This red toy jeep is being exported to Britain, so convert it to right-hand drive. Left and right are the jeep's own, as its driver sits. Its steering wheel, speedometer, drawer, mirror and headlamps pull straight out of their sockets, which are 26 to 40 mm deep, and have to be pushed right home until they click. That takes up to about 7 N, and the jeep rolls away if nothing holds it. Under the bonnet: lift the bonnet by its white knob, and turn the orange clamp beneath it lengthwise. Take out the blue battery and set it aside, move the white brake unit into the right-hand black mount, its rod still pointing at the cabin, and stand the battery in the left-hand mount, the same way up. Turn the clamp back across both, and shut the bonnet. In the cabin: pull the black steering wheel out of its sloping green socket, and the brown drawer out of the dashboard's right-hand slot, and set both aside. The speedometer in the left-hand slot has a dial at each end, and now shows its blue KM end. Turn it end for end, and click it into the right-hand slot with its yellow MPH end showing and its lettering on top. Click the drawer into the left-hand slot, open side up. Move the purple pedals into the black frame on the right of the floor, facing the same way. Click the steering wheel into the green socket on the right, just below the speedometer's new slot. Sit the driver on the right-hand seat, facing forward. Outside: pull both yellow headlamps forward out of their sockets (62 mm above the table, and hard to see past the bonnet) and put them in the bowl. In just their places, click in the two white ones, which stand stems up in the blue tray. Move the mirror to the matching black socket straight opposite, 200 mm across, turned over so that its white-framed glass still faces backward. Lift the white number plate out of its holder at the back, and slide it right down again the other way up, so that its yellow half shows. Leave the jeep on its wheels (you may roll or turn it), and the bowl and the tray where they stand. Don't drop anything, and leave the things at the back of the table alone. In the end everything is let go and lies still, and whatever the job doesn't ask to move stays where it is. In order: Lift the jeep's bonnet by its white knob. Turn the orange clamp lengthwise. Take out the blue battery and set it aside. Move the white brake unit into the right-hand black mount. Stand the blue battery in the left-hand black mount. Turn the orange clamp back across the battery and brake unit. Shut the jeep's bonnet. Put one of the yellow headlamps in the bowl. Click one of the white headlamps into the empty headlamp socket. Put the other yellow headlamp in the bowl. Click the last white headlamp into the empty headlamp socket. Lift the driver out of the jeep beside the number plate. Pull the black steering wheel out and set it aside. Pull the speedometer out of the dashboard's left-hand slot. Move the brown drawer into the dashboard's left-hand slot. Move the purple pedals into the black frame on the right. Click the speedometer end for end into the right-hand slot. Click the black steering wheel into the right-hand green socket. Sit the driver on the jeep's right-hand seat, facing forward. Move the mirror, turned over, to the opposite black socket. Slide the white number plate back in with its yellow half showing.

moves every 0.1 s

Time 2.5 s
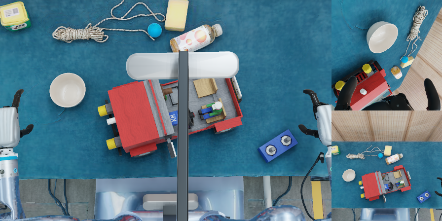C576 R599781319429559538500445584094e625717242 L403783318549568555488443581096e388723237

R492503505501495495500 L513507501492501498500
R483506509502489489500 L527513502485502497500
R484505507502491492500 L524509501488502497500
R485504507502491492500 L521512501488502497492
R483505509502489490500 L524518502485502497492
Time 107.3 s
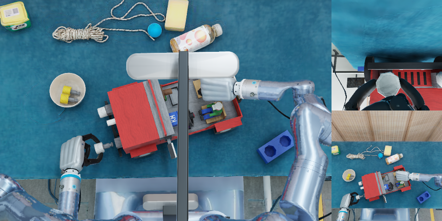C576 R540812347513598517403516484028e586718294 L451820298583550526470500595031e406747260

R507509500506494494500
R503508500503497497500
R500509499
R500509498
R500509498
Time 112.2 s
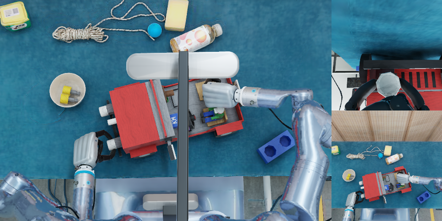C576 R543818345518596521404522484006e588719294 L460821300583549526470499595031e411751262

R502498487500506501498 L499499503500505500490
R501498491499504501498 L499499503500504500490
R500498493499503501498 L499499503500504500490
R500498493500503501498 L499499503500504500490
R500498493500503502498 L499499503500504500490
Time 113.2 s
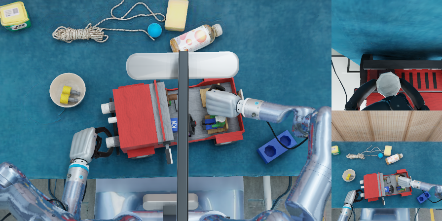C576 R546818338519596519402521494006e594715291 L459821302586550515483500599031e408745267

R497501500 L498500503
R497501500 L499500502
R497501500 L499500502
R497501500 L499499502
R497501500 L499499502
R497501500 L499500502
R497501500 L499500502
R497501500 L499499502
R497501500 L499499502
R497501500500500500522 L499499502500500501518
R497501500500500500522 L499499502500500501518
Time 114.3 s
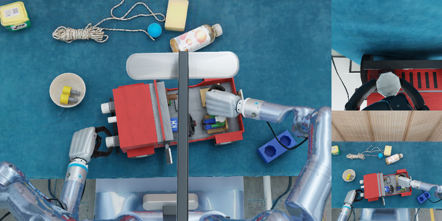C576 R546818338519596519402521494012e594716291 L459821303586550514485499599033e408744267

R497501500500500500513 L499500502500499500515
R497500500500500501505 L499500501500499500505
R497499500
R498499501
hold
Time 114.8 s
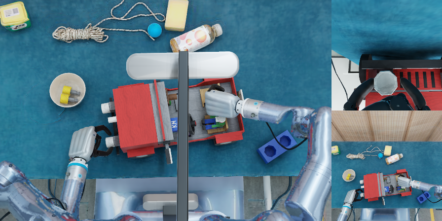C576 R545818338519596519402520494018e594716291 L458821303585550514484499599037e408744267

R499483499498502502500 L498487499
R500468497496505503500 L496474499
R503466497494510505505 L496480501
R503474495491514508505 L498494500
R504480492490515508511
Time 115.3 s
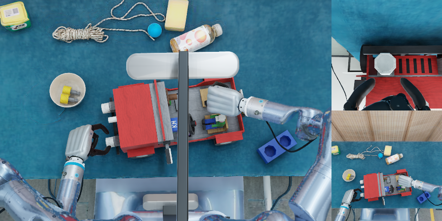C576 R545807334512599504401512507021e598705288 L457814303585550515483499599037e406740268

R504482492490516508510
R503485492490516508513
R503488492490517508510
R503492491491517507512
R504494490491517507510
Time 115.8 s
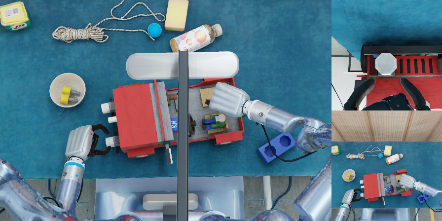C576 R546801328497599484406502533036e603699284 L457814303586550514484499599037e406740268

R503498491491517507510
R503500493493515506507
R502501494494511504505
R502501496496509503500
R502502497497509503500
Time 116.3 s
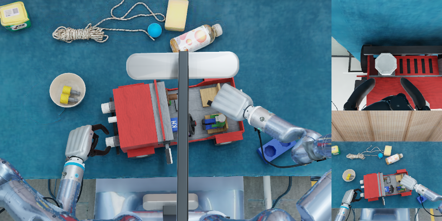C576 R546802324486596475414500551041e606700281 L457814303585550514484499599037e406740268

R501503496496509503500
R500504495496509503500
R500502497497507503500
R501501499498504502500
R500499502
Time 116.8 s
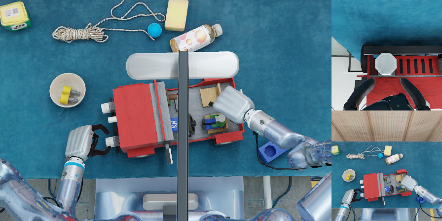C576 R547803322480594472420500560041e607702280 L457814303585550514484499599037e406740268

hold
hold
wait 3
R497506496
R494513491
R494514489499501500500
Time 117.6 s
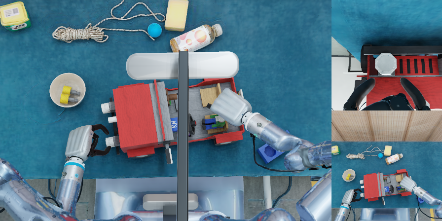C576 R545806321480594473420500560041e607705281 L457814303585550514484499599037e406740268

R496511492
R498505497500501500460
R500503498500501500460
R501501499500501500481
R501501499500500500483
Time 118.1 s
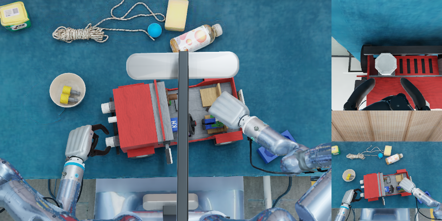C576 R544808320479594473421500561022e607707281 L457814303585550514484499599037e406740268

R501501499500500500483
R501501499500500500483
R501490500500500502490
R500479501501501503490
R501473506503501505490
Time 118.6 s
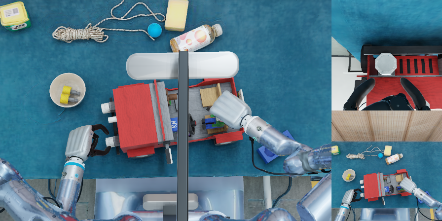C576 R544803319475593473421497561022e608704279 L457814303585550514484499599037e406740268

R500474507503501508490
R505466515505500510490
R508457522507500512490
R520459533509499509490
R527466538508497507490
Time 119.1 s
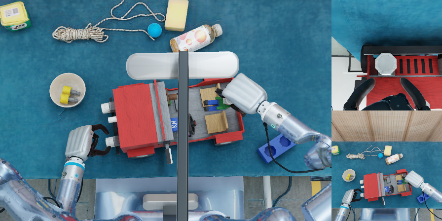C576 R549786330457588480425477562022e611698275 L457814303585550514484499599037e406740268

R530481536507496502490
R526494528505496498490
R523501524503496497490
R515500517502497498490
R515506514501497496490
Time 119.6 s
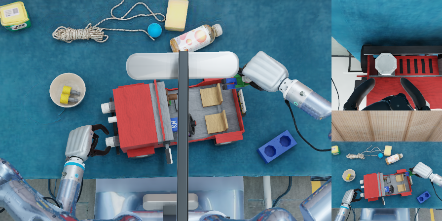C576 R561783344460590484421475556022e609699277 L457814303585550514484499599037e406740268

R520512516500497495490
R526515520501497493490
R516510512501497496490
R514515507500497495490
R518523507498498494490
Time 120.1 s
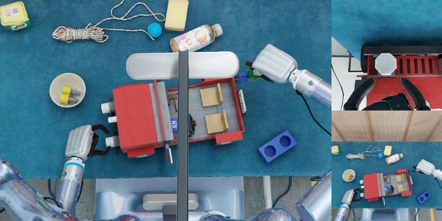C576 R571790351469594483417482553022e607707281 L457814303585550514484499599037e406740268

R522528508498498492490
R512519504499498495490
R508521495497500496490
R509528490496501496490
R512535488495501494490
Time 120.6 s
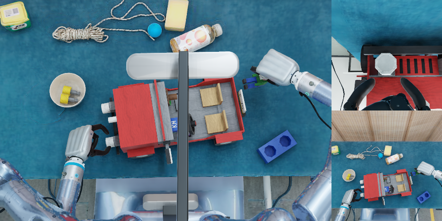C576 R578803351478595478416493553022e605715282 L457814303585550514484499599037e406740268

R508524491497501496490
R502518487497502498490
R499517484497503499490
R499516484497503500490
R500511489497503500490
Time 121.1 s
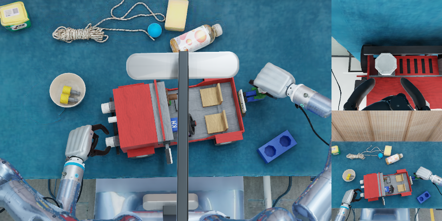C576 R579813343480594474417499556022e606717281 L457814303585550514484499599037e406740268

R499509490
R500506493
R501506497
R500507500
R499508500
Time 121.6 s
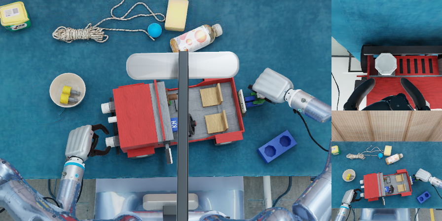C576 R579817341481594473418500557022e606719281 L457814303585550514484499599037e406740268

R500507499499501500490
R499507499
R500507500
R500505499
hold
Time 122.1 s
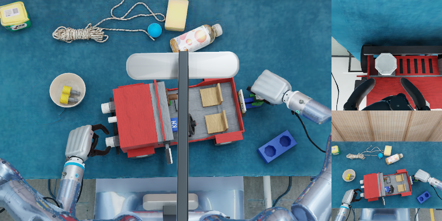C576 R578820340480594472418500558022e606722281 L457814303585550514484499599037e406740268

hold
hold
R501500500500500500520 L496485502501503502500
R500500500500500500520 L491471503502506505500
R500500500500500500515 L491469505503505505500
R500500500500500500505 L494474513501503504496
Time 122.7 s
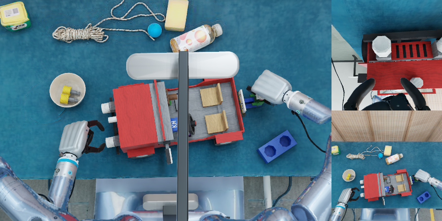C576 R578820341480594472418500558030e606722281 L455805304583554511490497599037e403731272

L498475522500502504500
L499477523501501504500
R506488508499501501500 L505488525499497504500
R512477516499503502500 L511498530497494504500
R512478516 L513499523498495502500
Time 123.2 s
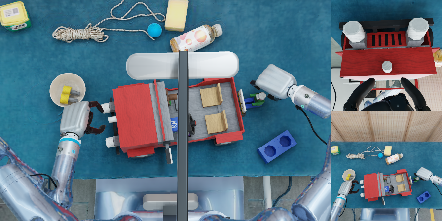C576 R581814344478593471420499560031e606719281 L456798317579560513486497599037e407721280

R499477503498505503500 L512508507498497501500
R488472494496509506500 L512517496497498501500
R490470498497510506500 L512516495
R484478494497510506513 L510512498
R476483489496511506513 L507510501
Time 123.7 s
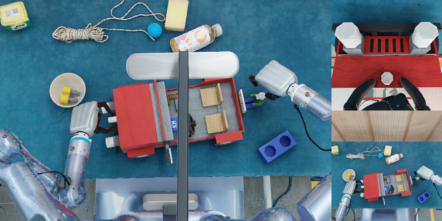C576 R574803341465589470430496571037e609706279 L460805317578562513484500599037e411727283

R475486488496510507508 L506508501
R477491489496510506519 L504504500500500500464
R473497486496510506518 L503501500500500500464
R468498484496510507511 L502500500500500500489
R483499492497507504505 L501500500500500500489
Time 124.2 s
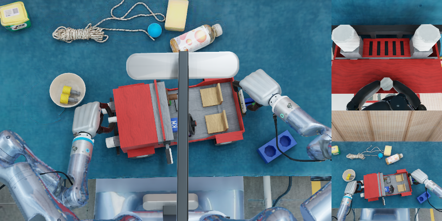C576 R561801334452583471441494580054e611702275 L461806317578562513484499599016e412729283

R482501492497507504519 L501500500500500500489
R475504488497508505518
R465505482495510508511
R480503491497507505505
R480504491497507505518
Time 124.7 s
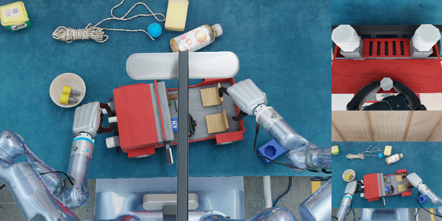C576 R549803327443577473453495588073e611708276 L462806318578562513484499599016e413729283

R474506489497508505517
R465509483495509508510
R480505492498506505500
R483505493498506504505
R482507493498508504505
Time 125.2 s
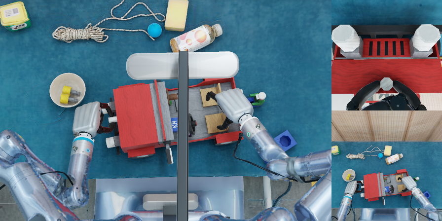C576 R538806322434571478464496593083e608717279 L462806318578562513484499599016e413729283

R478508489497507505500
R484505493498506504500
R488504495498505503500
R490504496498505503500
R492504496498506504500
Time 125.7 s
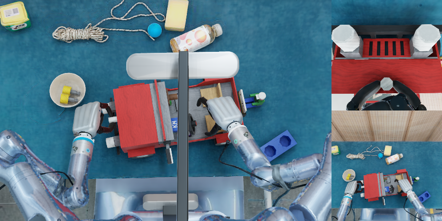C576 R531809318427566482474498597084e604727280 L462806318578562513484499599016e413729283

R494504496498506504500
R494503497498505503500
R494503498498505503500
R494503497498505503500
R496503498499503502500
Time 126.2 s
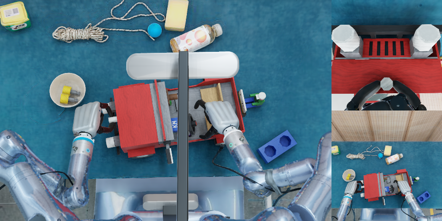C576 R528811317423562486482500598084e603733279 L462806318578562513484499599016e413729283

hold
hold
hold
hold
R492502499
R484505498
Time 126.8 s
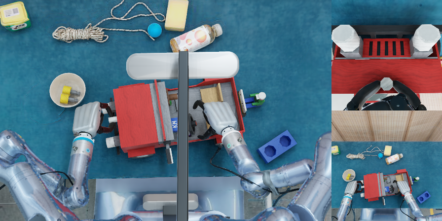C576 R527811317422561487483500599084e602735279 L462806318578562513484499599016e413729283

R483505497
R488503499
R495502500500500499460
R498501500500500500460
R500500500500500500460
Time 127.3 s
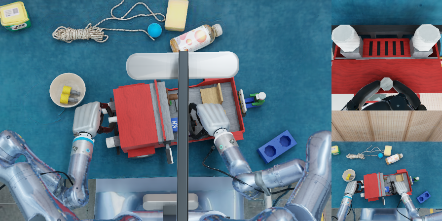C576 R522813316422561487483500599065e598739280 L462806318578562513484499599016e413729283

R500500500500500500460
R500500500500500500460
R500500500500500500460
R504500501
R508499503501501499490
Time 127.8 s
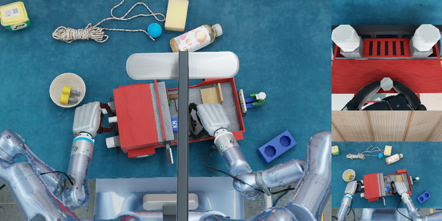C576 R522813316422561486483500599065e598738280 L462806318578562513484499599016e413729283

R511499504
R513499505
R515496504
R515493502500500500490
R514491509500500499490
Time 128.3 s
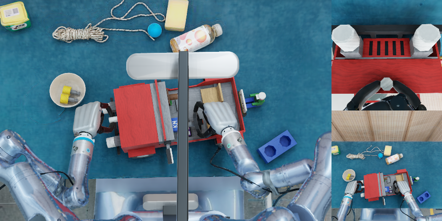C576 R528811317422561487483500599065e602734280 L462806318578562513484499599016e413729283

R513490516
R507488525501500498490
R502487529501500497490
R499479519
R501471510
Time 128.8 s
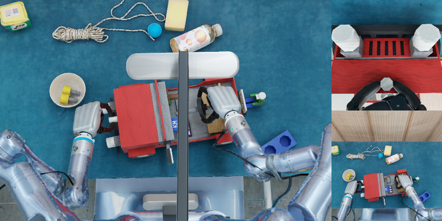C576 R530803327424564487483500599065e603723283 L462806318578562513484499599016e413729283

R509471504504498501490
R518474504509497502490
R528484495510496501490
R532491488509495500490
R532495485508495499490
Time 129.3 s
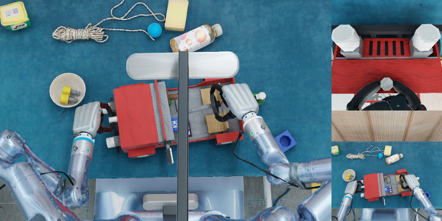C576 R540793326423563491478486596065e613716274 L462806318578562513484499599016e413729283

R529500480505496497490
R525505474501497496490
R524507470499497496490
R515504481500498497490
R513507480498500496490
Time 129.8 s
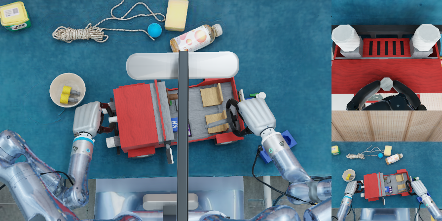C576 R551795316426567490472484595065e619713264 L462806318578562513484499599016e413729283

R514510474497500496490
R518514469496500495490
R511508481497500497490
R509510481497501497490
R511515475496501497490
